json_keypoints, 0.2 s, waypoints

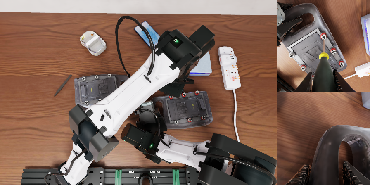R 244 -35 38, 79 -12 -61, 14 -92 36, 34. L 284 -87 217, 5 -15 -99, 90 -41 11, 20. Camera 64 34 792, 33 -1 -94, 0 -100 1
{"right": {"points": [149.7, -20.5, 110.5, 240.1, -9.8, 27.8, 247.7, -59.5, 47.3]}, "left": {"points": [277.8, -69.2, 335.6, 302.3, -95.7, 219.4, 266.1, -79.2, 214.9]}}

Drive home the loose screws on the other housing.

{"right": {"points": [150.5, -21.0, 111.6, 242.3, -25.5, 33.8, 245.4, -44.3, 41.2]}, "left": {"points": [281.5, -71.5, 323.6, 295.1, -91.7, 205.6, 276.9, -83.5, 203.9]}}
